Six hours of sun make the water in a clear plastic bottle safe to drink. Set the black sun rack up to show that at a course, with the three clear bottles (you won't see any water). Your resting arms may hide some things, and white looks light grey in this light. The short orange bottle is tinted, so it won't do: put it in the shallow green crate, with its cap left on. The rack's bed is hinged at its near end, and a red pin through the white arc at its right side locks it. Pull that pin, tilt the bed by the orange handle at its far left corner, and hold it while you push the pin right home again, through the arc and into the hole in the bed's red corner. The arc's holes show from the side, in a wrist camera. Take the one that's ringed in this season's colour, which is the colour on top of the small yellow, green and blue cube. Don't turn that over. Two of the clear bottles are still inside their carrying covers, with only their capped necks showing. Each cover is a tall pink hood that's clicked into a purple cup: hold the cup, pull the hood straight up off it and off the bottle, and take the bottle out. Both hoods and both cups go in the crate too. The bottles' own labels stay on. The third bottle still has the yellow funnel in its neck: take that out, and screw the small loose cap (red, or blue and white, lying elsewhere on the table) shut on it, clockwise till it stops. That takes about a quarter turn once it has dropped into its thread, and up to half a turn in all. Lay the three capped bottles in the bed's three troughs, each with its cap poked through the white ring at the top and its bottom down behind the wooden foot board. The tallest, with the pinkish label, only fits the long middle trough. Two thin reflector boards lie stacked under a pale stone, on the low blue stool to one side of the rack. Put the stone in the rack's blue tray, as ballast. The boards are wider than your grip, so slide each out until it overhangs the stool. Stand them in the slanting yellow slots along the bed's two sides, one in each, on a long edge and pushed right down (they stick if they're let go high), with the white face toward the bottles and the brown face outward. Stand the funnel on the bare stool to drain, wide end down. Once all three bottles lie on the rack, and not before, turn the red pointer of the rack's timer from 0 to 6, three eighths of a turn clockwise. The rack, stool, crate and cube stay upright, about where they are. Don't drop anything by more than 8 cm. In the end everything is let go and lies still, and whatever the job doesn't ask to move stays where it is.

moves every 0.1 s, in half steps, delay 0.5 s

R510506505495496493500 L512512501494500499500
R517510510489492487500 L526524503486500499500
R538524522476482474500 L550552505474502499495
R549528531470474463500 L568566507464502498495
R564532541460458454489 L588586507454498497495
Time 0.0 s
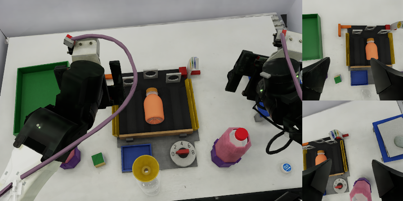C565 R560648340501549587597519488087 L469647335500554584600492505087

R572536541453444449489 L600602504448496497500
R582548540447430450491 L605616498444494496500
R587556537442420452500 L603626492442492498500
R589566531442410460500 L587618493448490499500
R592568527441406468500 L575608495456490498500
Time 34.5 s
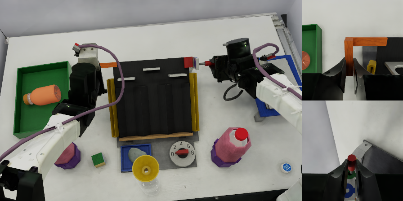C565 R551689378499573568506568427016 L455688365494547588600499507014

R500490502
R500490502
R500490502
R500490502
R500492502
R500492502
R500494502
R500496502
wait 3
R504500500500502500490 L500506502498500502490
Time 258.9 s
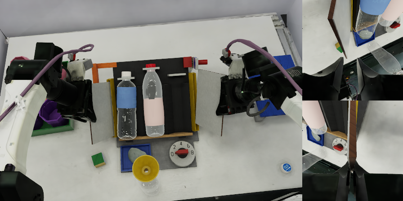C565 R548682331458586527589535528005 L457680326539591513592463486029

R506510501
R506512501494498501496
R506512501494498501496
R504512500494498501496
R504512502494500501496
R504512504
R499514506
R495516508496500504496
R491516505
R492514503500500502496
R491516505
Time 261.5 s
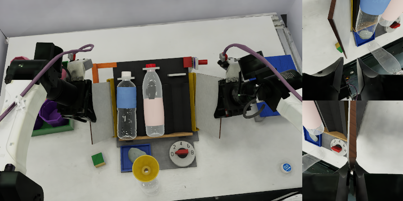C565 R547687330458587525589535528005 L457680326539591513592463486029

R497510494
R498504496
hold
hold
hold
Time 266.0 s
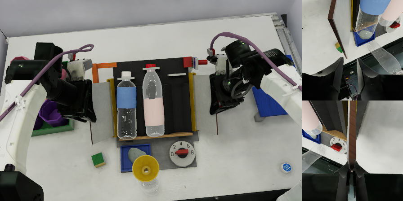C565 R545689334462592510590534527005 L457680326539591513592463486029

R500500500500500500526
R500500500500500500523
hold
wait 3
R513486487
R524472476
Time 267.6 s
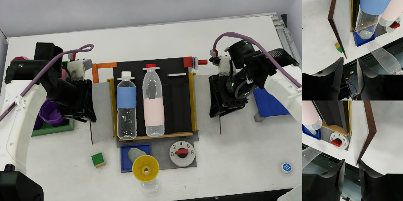C565 R548684330462592508590535526029 L457680326539591513592463486029

R382454390391520525500
R391452405387526521500
R403452422388532511500
R412456433387534505500
R423464444386534495500
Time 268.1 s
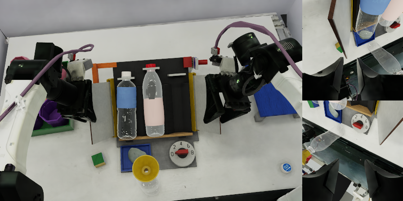C565 R538670318450586489584551517055 L457680326539591513592463486029

R433470449385534489500
R446482456387532481500
R455488463394532475500
R465490468408528475500
R471494473420526476500
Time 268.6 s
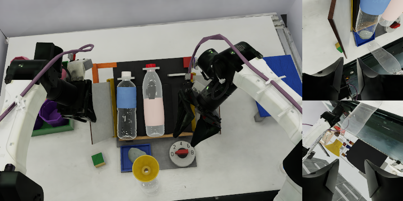C565 R516666303437558448577555468055 L457680326539591513592463486029

R470498475439520482500
R470500477455516486500
R474494479471512493500
R481486484482508498500
R491476489488508501500
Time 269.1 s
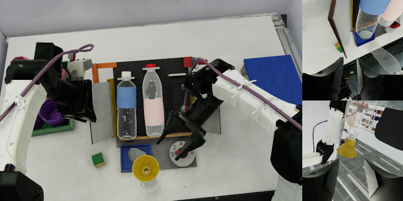C565 R509667297434535434575521437055 L457680326539591513592463486029

R497474494492506503500
R503476492492504501500
R505476490492502501500
R507478491492502501500
R507476489492502501500
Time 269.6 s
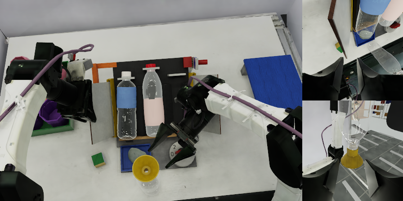C565 R503671293432527432571501430055 L457680326539591513592463486029

R507478491494502501500
R505484490
R503492494
hold
R500504500
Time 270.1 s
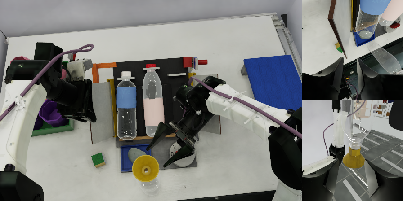C565 R503670293431526433570501429055 L457680326539591513592463486029

R500504500
R500504502
R500504502
R500504502
R500504502
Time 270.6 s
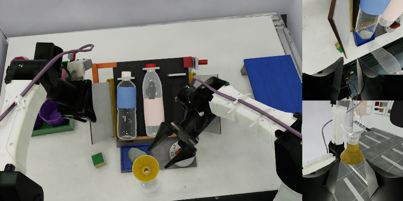C565 R503667292430524433569500428055 L457680326539591513592463486029

R500504502
R500504502
R500504502
R500504502
R500504502
R500504502
R500504502
R500504502
R500504502
R494506495
R489508489
R483512484
R480508480
R480498482
R481488484506500505500
R483482486507500507500
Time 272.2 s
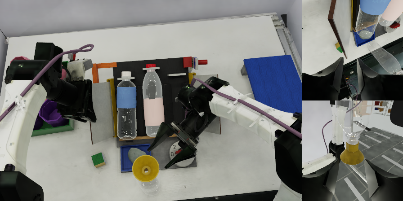C565 R503668292430524432569499428055 L457680326539591513592463486029

R483482486507500507500
R483486484505502507500
R483488484508502505500
R481486484507502507500
R479482488509502509500
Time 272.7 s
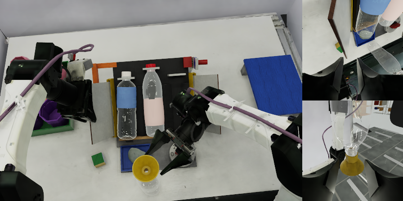C565 R500672289432524431570495429055 L457680326539591513592463486029

R481484488507502509500
R483482488507500509500
R489480493507500509500
R492478495507500507500
R496478496507502507500
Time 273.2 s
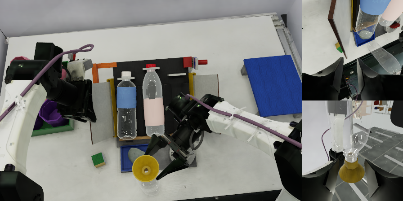C565 R498673286432524431570494429055 L457680326539591513592463486029

R498480496507500507500
R498480496507500507500
R498480496507500507500
R498480496507500507500
R498484498505500507500
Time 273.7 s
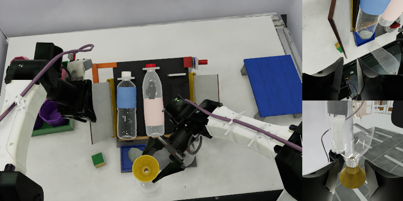C565 R496674285432524431570494429055 L457680326539591513592463486029

R498494500
R498504502
R500508500
R500508500
R500508500
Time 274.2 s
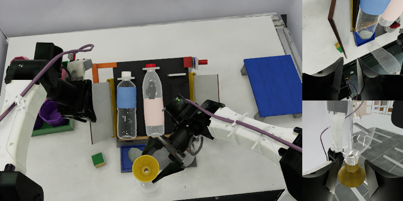C565 R496671284431524432570497429055 L457680326539591513592463486029

R500506500
R500506500
R500506500
R500504500
hold
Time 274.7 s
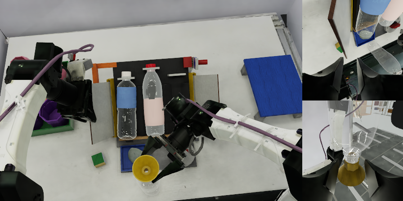C565 R496670284431524432570499428055 L457680326539591513592463486029

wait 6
R500502500500500498495
R500502500500500498495
R500500500500500498495
R500500500500500500495
R500500500500500500495
R498500502502500500495
R498500502502500500495
R500500502502500500495
R500498502502500500495
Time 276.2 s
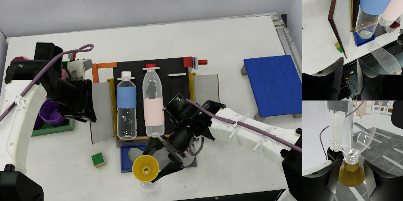C565 R496671284431524432570498428049 L457680326539591513592463486029

R500496500502500502495
R498496502502500502495
R498496502502500502495
R498496502502500502495
R498496502502500502495
